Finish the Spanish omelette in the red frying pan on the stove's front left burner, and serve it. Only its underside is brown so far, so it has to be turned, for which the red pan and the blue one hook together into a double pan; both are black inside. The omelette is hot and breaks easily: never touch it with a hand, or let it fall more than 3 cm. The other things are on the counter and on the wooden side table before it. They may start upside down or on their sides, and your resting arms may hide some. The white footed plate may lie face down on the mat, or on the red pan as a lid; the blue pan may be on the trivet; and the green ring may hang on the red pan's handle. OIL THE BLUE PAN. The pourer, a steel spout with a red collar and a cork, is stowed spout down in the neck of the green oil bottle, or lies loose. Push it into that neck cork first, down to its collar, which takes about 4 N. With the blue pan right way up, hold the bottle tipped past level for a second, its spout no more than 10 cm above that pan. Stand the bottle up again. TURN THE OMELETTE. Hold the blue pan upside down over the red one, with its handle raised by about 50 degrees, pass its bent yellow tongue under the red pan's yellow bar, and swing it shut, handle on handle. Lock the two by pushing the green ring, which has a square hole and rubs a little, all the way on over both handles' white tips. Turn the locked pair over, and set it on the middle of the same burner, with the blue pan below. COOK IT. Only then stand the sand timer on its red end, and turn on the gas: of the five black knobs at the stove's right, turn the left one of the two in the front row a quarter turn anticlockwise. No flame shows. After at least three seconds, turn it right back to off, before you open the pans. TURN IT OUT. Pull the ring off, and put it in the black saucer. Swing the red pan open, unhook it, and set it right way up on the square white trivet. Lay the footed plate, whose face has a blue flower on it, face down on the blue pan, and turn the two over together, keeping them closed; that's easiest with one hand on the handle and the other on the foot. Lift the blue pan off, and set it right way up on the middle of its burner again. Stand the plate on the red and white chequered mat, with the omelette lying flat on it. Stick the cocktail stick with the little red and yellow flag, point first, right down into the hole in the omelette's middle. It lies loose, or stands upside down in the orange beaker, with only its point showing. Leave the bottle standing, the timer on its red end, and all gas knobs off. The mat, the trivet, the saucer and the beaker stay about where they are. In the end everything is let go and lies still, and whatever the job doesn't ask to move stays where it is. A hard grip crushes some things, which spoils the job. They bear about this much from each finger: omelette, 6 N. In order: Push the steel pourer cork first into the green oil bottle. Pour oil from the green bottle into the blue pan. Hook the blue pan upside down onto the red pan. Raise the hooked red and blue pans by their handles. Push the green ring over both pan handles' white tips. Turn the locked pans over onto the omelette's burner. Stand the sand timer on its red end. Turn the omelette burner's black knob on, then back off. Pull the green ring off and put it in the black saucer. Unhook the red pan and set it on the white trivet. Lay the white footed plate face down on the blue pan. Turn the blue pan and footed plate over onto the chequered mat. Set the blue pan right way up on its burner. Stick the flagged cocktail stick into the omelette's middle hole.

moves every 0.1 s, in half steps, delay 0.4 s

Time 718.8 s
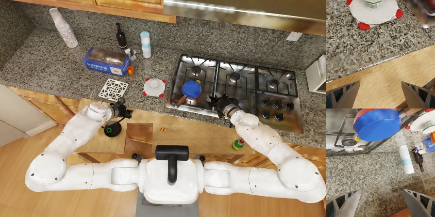C562 R562725398465540585407477472051e602653270 L439751380535580549582499443048e399658274

R467528512483516500500 L440522463492496506500
R475520506489508498500 L460512477495498504500
R478518504489510498500 L462516476495496504500
R478522507486516498500 L452522466494498505500
R470524510483516498500 L446528458492498506500
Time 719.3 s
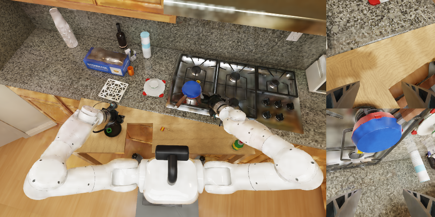C562 R556731401476550583404473488051e601652279 L427755372530584545583500444048e402656269

R482514509490510500500 L464516475495496504500
R480514507492510499500 L465518473495496504500
R479524508485518496500 L454524465494498505500
R470522510483518498500 L446528458494498505500e499504488
R467526512480522497500 L447526459494498505500e499504488
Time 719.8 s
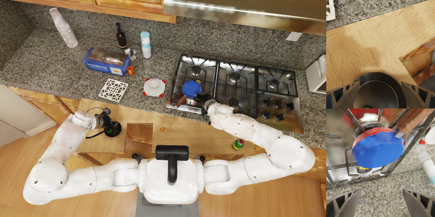C562 R550736403485559579404473501051e596648290 L417760364526588540584500446048e404655267

R462534513476526495500 L451526461494496505500
R455536516475526496500 L469516478
R458534517476526498500 L490504493
R456534515476526498500
R458534514476526498500
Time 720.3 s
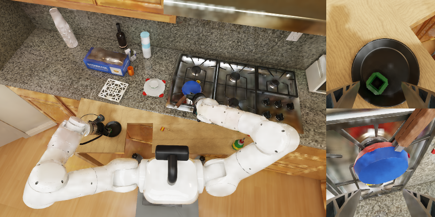C562 R543744404502573568406479525051e583646304 L405767355521591536585501447048e404654265

R471520512486516498500
R478514511489512498500
R480518507486514498500e470524537
R476518508487514500500e472526536
R480516507490512500500
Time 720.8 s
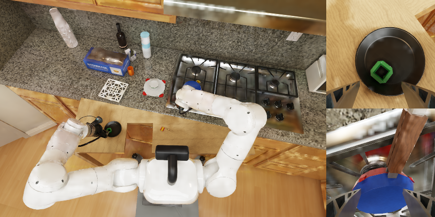C562 R534752407517585550413489548051e566649321 L404767354521591535585501447048e405654265

R488508504496506501500
R490506503496504501500
R488508501494506499500
R487510502494508499500
R487510502493508500500
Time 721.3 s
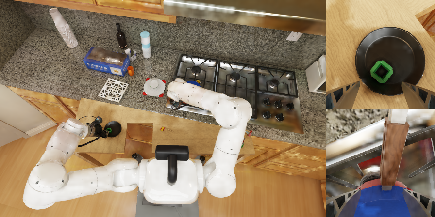C562 R530756408523589539419495558051e559653328 L404767354521591535585501447048e405654265

R488510504493506500500
R490508503
R494504499
R496502498
hold
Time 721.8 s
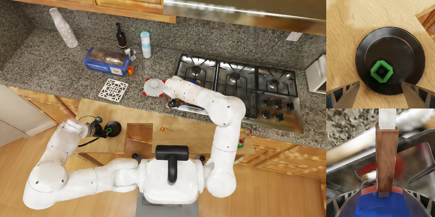C562 R528759409525591533422499563051e555656331 L404767354521591535585501447048e405654265

hold
hold
hold
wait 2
R506520508499502498500 L504520505500492500496
R512536513 L507536510499486498500
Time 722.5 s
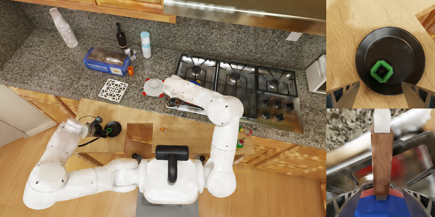C562 R527759409525591532422499563051e554658332 L404767354521591535585501447048e404655265

R515538514 L515538504498490497500
R511526512 L511532504499492498500
R509518508 L511528504499494498500
R508514507 L510524503
R505512506 L507520502500498500500
R505508506 L504514502
R504504505502500499460 L508514501
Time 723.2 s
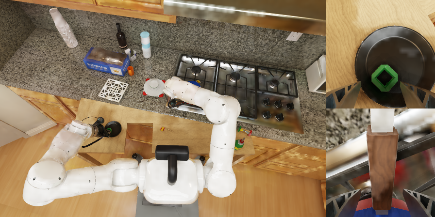C562 R529767411526591531423500564051e553661335 L405775356518591537590501456045e401657267

R504500502502500499460 L508516504
R503500500500498500464 L508516504
R503500500499498498479 L504512505
R503500500499500498479 L501508502498498501460
R502502499500500500479 L497506500498498501460
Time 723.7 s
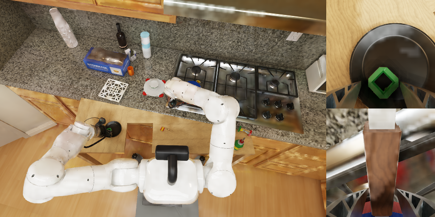C562 R529768412526591531423500564022e553662336 L406779357517591537590501457045e399659269

L502504499500500500467
L502504499499500498467
L503504498497500500467
L503504498
L502504496
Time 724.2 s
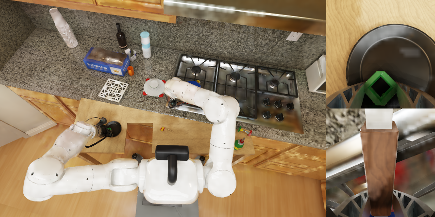C562 R530769412526591532423500563022e553662336 L406780358517591538590501457033e398661270

L502504496
L502504496
L502504496
L502504496
L502504496
L502504496
L502504496
L502504496
L502504496
L502504496
L502504496
L502504496
L502504496
L502504496
L502504496
L502504496
L502504496
L503466498
L503430498500502500490
L510432513512516506490
L519460516519528508490
L527480510518532507490
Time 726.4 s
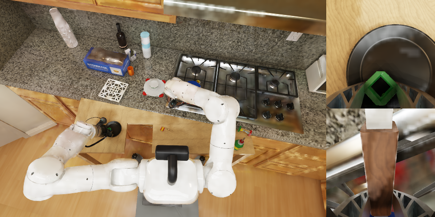C562 R530769412526591532423500563022e553662336 L406778357517592535591499458033e399660269

L524488509518532507490
L526492508519534508490
L523492508519532508490
L524492509518532507490
L523492510519532508490
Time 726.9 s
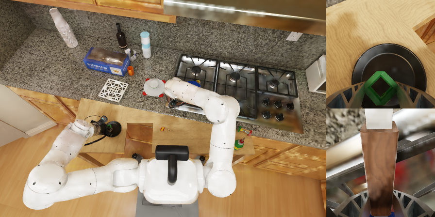C562 R530769412526591532423500563022e553662336 L410768360520588544578513439033e403656264

L524492509519532508490
L524492509518532507490
L526492511519532508490
L522492513519530508490
L527492512519532508490
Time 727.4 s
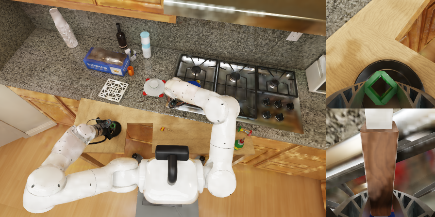C562 R530769412526591532423500563022e553662336 L416767362528582551554530421033e402658262

L527492512520532510490
L528490514520530510490
L532490513520530507490
L538490514520530507490
L536492515522530509490
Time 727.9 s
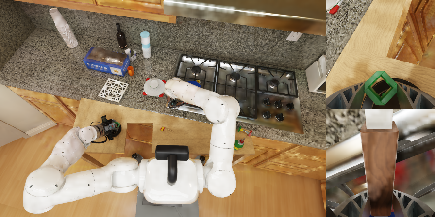C562 R530769412526591532423500563022e553662336 L423766364537576554525548416033e400661262

L542490519523530508490
L546490518523528508490
L550488520524528509490
L557490520525528506490
L564488522526528505490
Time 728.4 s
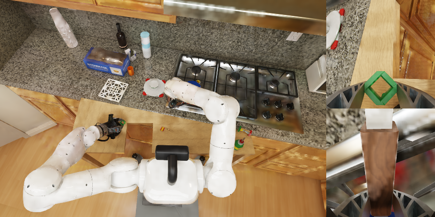C562 R530769412526591532423500563022e553662336 L433765367547569556497564423033e396666263

L568488524528526507490
L542490516518514504490
L544490515517512502490
L557492520522516506490
L558492517520514503490
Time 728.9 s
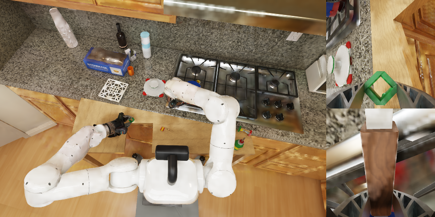C562 R530769412526591532423500563022e553662336 L448763372556560557474578444033e391673267

L556490518520514503490
L564492519524518505490
L555492517520514503490
L552494516521512504490
L562494519526516505490
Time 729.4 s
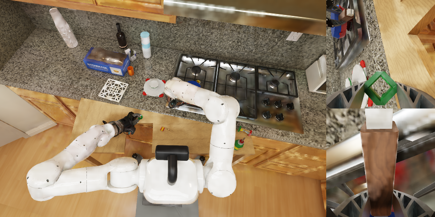C562 R530769412526591532423500563022e553662336 L460762376561552560465585461033e386682272

L551492512520514503490
L546494515519512506490
L557494520527514510490
L542494513519510506490
L541496515519510506490
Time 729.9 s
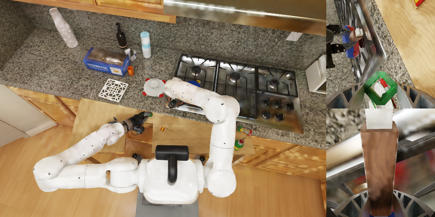C562 R530769412526591532423500563022e553662336 L476761380568542560458589484033e383694280

L556498518530514510490
L538498511519510506490
L534498512516508505490
L546498515526512511490
L536494511519508506490
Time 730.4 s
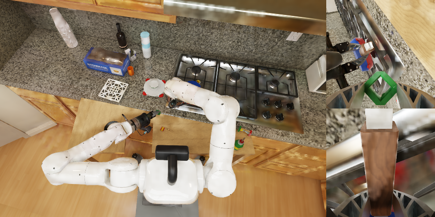C562 R530769412526591532423500563022e553662336 L490760383573534560451587510033e383706287

L525498514515506504490
L530500513518508507490
L528498511515506506490
L523498510514504505490
L513498508508502504490
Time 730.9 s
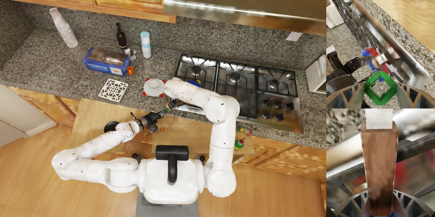C562 R530769412526591532423500563022e553662336 L500760385576528558448581529033e385718293

L508498507507502502490
L510496507507504502490
L510498507507504502490
L509498508508502504490
L510498507507502502490e508520504
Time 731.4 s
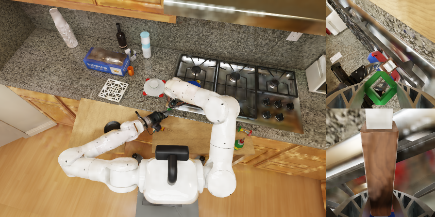C562 R530769412526591532423500563022e553662336 L506760386578526557447575539033e387724297

L510498507507502502490e508520504
L503500508
L499498506
L496498505
L496498505
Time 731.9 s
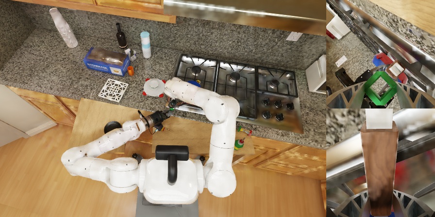C562 R530769412526591532423500563022e553662336 L509760387579524556447571545033e388727298

L496498505
L498498504
hold
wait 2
L502520506502498499490
L506540511503494498490
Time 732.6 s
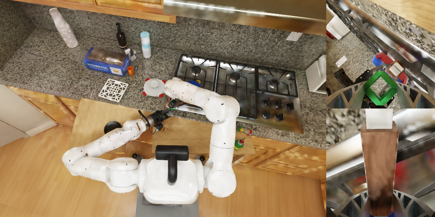C562 R530769412526591532423500563022e553662336 L509760387579524556446571546033e390729299

L510548513502494499490
L514538515
L512520516
L509508516
L509500516
L511502514
L510502513
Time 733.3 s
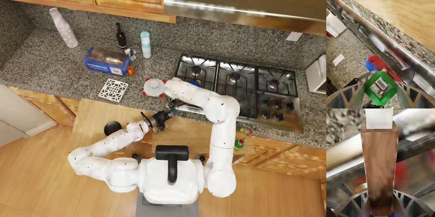C562 R530769412526591532423500563022e553662336 L512767391577522559445570545033e393735301

L510500513
L508500511
L507500512
L508500511
L508500511
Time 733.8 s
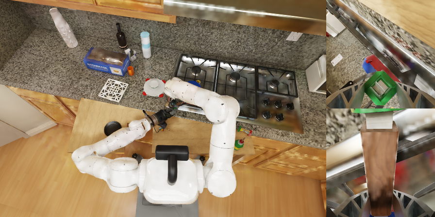C562 R530769412526591532423500563022e553662336 L515767394577522559445570545033e395738303

R494498499 L503500510
R490498500 L499498508
R489498498 L496498508
R489498498 L496498508
R487498500 L496498508
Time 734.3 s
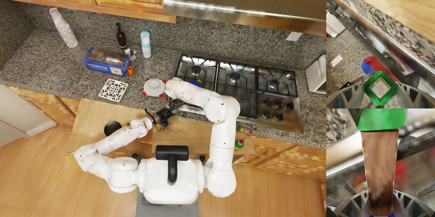C562 R531769412527591532423501564022e553662336 L517768396578522559446571545033e397739305

R486498498 L496498508
R489498498 L496498508
R489498498 L496498508
R489498498 L496498508
R489498498 L496498508
R489498498 L496498508
R489498498 L496498508
R489498498 L495498506
R489498498 L495498506
R489498498 L496498508
R489498498 L494498505
R489498498 L492498503
R489498498 L494498502502496499525
R489500498 L495498504502496499525
R492500499 L498500501500500500520
R493500500 L502502496498502501505
R493500500
R494500502
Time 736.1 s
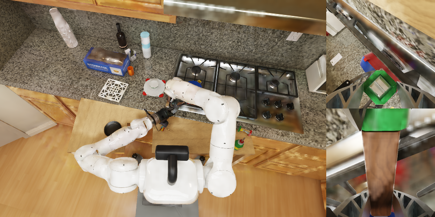C562 R531769412527591531423501564022e553662336 L516767397577521561445570545053e397739305

R496500501
hold
hold
hold
hold
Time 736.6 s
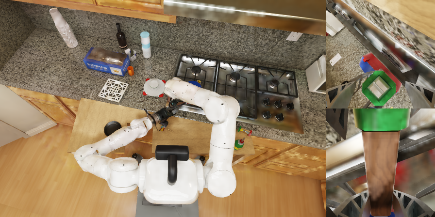C562 R530769412527591531423501563022e554662335 L516767396577522560445570545057e396738304

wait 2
R498470501 L477494482
R498440501 L454488465
R506444511 L467492470
R519440518509502508490 L492500486
R526428518512502519490 L498508497
R519444516511502514490 L500504497
R518470511512502519490 L492488483491498492500
R524476512514500529490 L483470468482496486500
R536470515517502532490 L502460473477496482500
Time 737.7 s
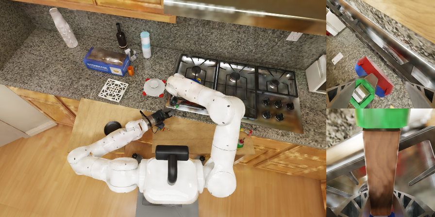C562 R530756411519593533423493563022e560657331 L510765392577522560445570545058e391732300

R530474507512500533490 L525460484473498478500
R527476502512500533490 L533460490473498478500
R528474504513502535490 L531460494474496479500
R528474497511500534490 L532458493474496479500
R529474496511500534490 L531458494473496478500
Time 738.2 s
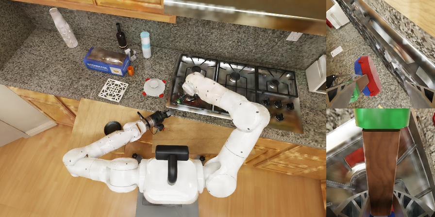C562 R534751412493591541428467561022e580656321 L510759387578522558454584530058e390730298

R525474494509500536490 L532456496475496476495
R524476489509498536490 L531458494474496479495
R525474486509498536490 L531458494474496479495
R524476482506500535490 L531456494473496478500
R523476480505498536490 L531460494473496478500
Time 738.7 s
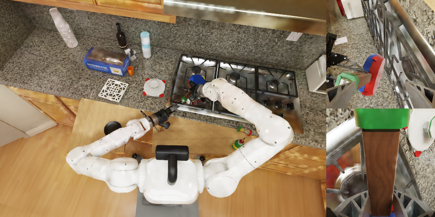C562 R538745410463580548443440557022e602664308 L518749386580521556472596505056e392733301

R522476479505496536490 L529458496474494479500
R523476478506498535490 L529460496473494478500
R523478478505498534490e531570452 L530460493476496478500e532534516
R515488486503498520490 L518476497486498488500
R515490494502502513490 L513482498487498490500
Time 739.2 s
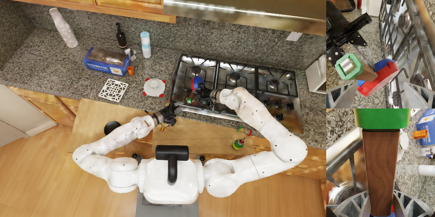C562 R541740403436560548465422552022e616679295 L526739385581519555491597478052e397739306

R514486495502502513490 L514482499484498489500
R511490494501500512490 L516480498487498490500
R512494496502500509490 L512482499490498490500
R514498502 L508490497494500495500
R512500506 L507492500495498496500
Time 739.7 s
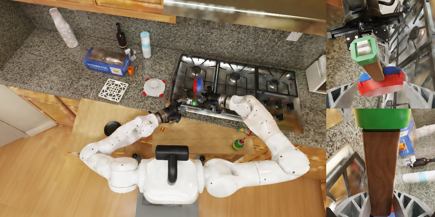C562 R544736398424545548482415550022e622691287 L531732383583517553505592462052e403744309

R510500507 L509490498492498493500
R510500507 L510488497491500492500
R509500506 L509488498492498493500
R509500506 L506494501494498495500
R506498505 L504496499
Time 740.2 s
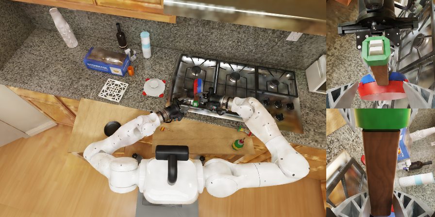C562 R544735397422541547485415550022e622693285 L533729383583516553511589456052e406747311

R505498504
R502500503
hold
hold
hold
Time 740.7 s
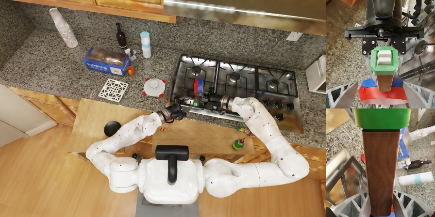C562 R545735397422541548485414549022e622693285 L535727383583515553515587452052e408749313

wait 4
L517508512500500503500
L530512520498502504500
L529512518
L522510519
L521508514
L518506511
L514504509
